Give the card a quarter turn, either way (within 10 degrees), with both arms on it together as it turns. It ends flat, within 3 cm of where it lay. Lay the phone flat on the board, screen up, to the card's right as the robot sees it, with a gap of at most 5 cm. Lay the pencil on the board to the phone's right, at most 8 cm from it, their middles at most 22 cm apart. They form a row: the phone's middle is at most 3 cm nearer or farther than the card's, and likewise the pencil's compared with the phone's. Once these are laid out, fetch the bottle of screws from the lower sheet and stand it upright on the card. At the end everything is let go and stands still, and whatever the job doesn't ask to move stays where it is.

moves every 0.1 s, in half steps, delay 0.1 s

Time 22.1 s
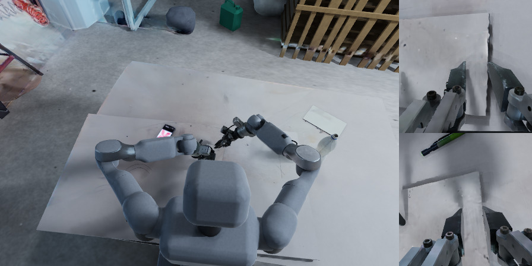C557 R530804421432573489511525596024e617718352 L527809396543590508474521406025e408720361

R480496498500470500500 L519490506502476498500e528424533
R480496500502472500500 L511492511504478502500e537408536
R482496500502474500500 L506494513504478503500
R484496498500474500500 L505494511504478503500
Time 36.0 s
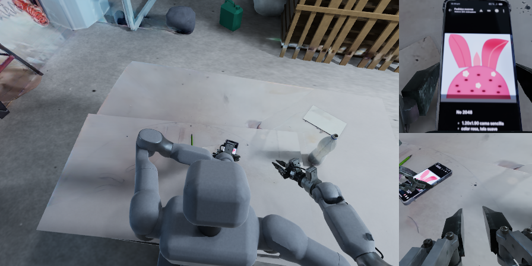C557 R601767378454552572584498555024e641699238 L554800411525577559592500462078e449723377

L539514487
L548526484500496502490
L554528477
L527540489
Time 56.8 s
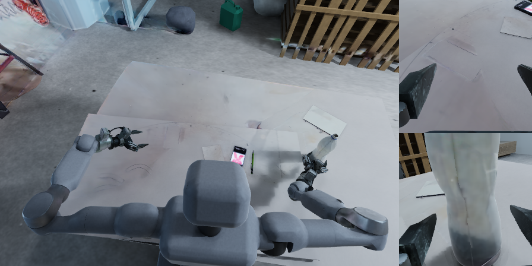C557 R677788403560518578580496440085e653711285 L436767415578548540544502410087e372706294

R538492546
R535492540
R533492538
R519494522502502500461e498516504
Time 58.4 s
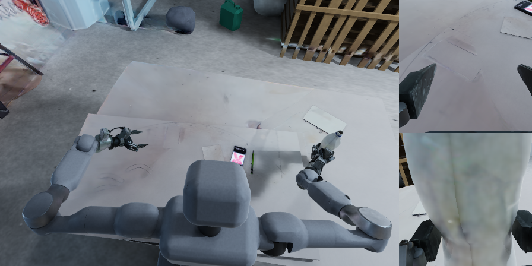C557 R684775411561519577579495439068e653710283 L436767415578548540544502410087e372706294

R501468508506500499490
R501480506
R501480506
R501480508
R501480506
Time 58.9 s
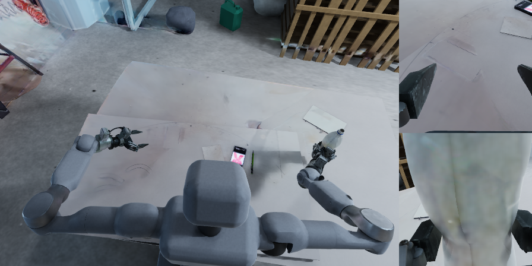C557 R685773412561518577579495439068e653709282 L436767415578548540544502410087e372706294

R501482506
R500488504
R498494502
hold
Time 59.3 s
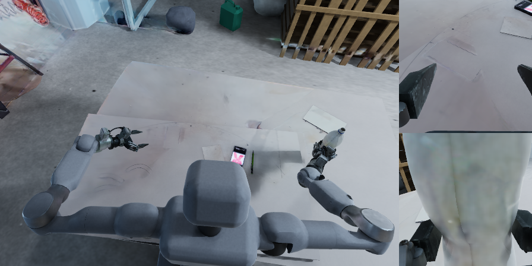C557 R685771412561517578579496439068e653709281 L436767415578548540544502410087e372706294

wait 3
R474498501500492500490
R446496503500486500490
R428498501500482502490
R421504499498482502490
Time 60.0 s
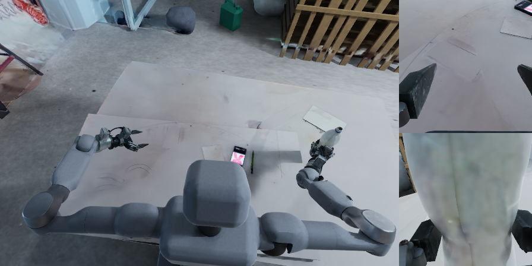C557 R676769413554516582584497445068e653707280 L436767415578548540544502410087e372706294

R423504497498482500490
R449506498498488500490
R449506496498488500490
R437502498498484500490
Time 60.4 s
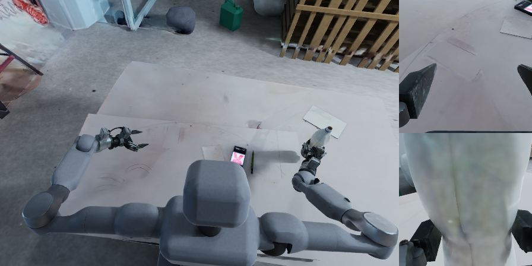C557 R665768413546516587589496454068e653706278 L436767415578548540544502410087e372706294

R421504499498480502490
R445506499498488500490
R447506496498488500490
R435506498498484500490
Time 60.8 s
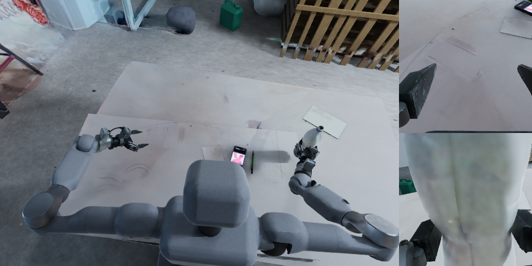C557 R652767413537516592593496463068e653705276 L436767415578548540544502410087e372706294

R419506498498480502490
R447508496498488502490
R447506496498488500490
R435506498498484500490
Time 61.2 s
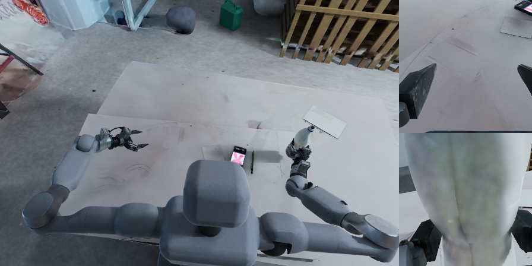C557 R640766413527516595596496473068e653705276 L436767415578548540544502410087e372706294

R419506498498480500490
R447508496498488500490
R447508496498488500490
R433506498498484500490
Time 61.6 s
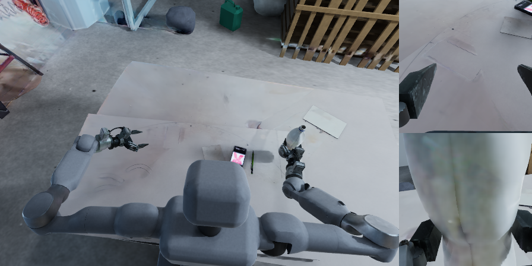C557 R629766413518515597598496483068e653705276 L436767415578548540544502410087e372706294

R417506500496480502490
R441508499496486502490
R443504499498488500490
R432502500500484500490
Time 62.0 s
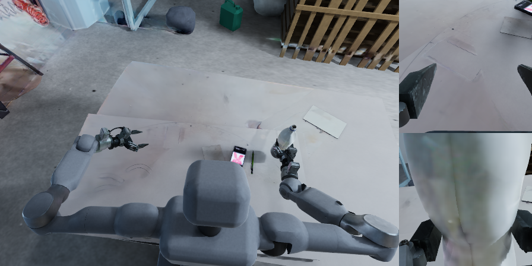C557 R618766412508517598600496493068e653705276 L436767415578548540544502410087e372706294

R417504500500480502490
R443508497498486502490
R445508497496488500490
R431508498498484500490
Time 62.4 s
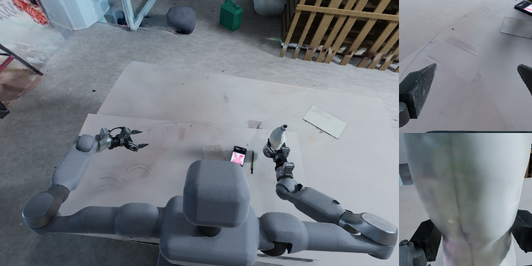C557 R605766412497517599600496503068e653707278 L436767415578548540544502410087e372706294

R415502498500480502490
R441504497498486502490
R443508497498488500490
R432506500498484500490
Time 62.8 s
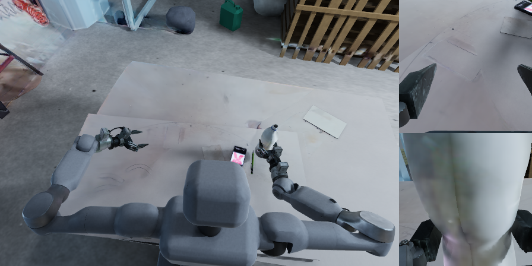C557 R593766412487516598599495514068e653709281 L436767415578548540544502410087e372706294

R415506498498480502490e497530512
R443502499500488502490e499524506
R445506497498488502490
R431510496498484500490
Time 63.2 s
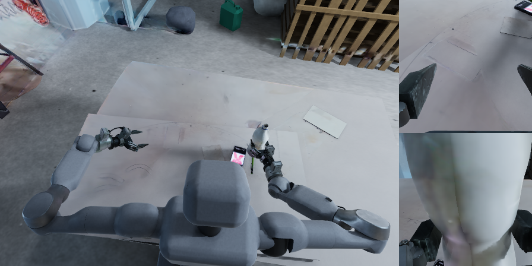C557 R581766412477517596597496524068e653713283 L436767415578548540544502410087e372706294

R417504498500480502490
R441502499498486502490
R444502501498488502490
R434502500500484502490
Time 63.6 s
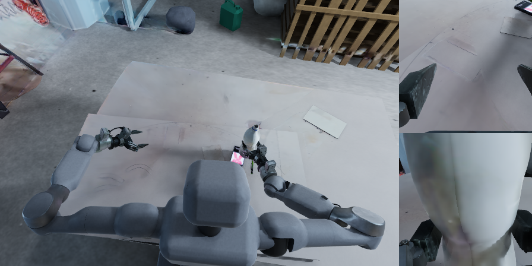C557 R570767412468517593594496533067e652716287 L436767415578548540544502410087e372706294

R415502498500480502490
R448504500500488500490
R446504501500488500490e494532515
R434508500498484500490e490538519
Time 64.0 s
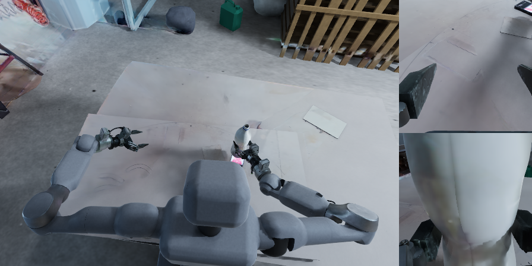C557 R557767412458517589590495543067e651721291 L436767415578548540544502410087e372706294

R419506498498480504490
R447504498500488502490
R448506500500488500490
R434506500498484500490
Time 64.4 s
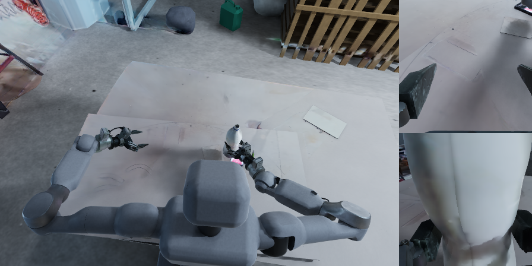C557 R545768412449517584585495553067e649727296 L436767415578548540544502410087e372706294

R417504498498480502490
R443502499500488502490
R448510500500488502490e484534520
R443518499498486500490
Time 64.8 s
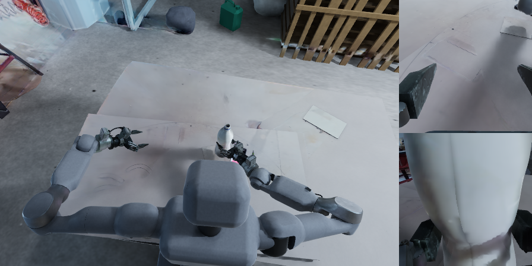C557 R534768412441516579580496560067e647731301 L436767415578548540544502410087e372706294

R441518497498486502490
R451512498498490502490
R469520498498494500490
R481526496
